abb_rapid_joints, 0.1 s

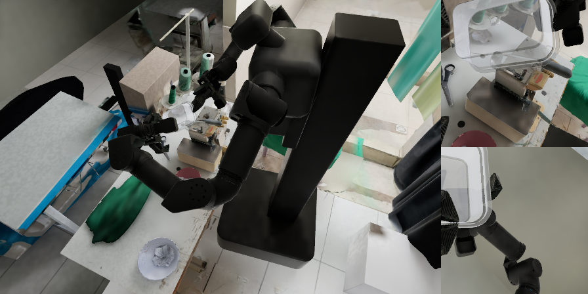R joints -51 -57 92 -120 90 9 -32, 284 75 443, 1 99 13, -75 -7 66, 2. L joints -31 64 -31 -100 6 -45 -75, 368 182 390, -6 -67 -74, -44 68 -58, 95. Camera -22 780 1197, 16 -58 -80, -96 -26 0
T_ROB_R: MoveAbsJ [-50.7,-57.0,91.8,-119.8,90.1,8.8,-32.1], vmax, fine, tool0;
T_ROB_R: g_MoveTo 1.8;
T_ROB_L: MoveAbsJ [-30.7,64.1,-31.2,-99.7,6.0,-45.3,-74.8], vmax, fine, tool0;
T_ROB_L: g_MoveTo 94.6;

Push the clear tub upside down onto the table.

T_ROB_R: g_MoveTo 0.0;
T_ROB_L: MoveAbsJ [-36.4,62.9,-33.4,-104.8,16.7,-34.0,-82.3], vmax, fine, tool0;
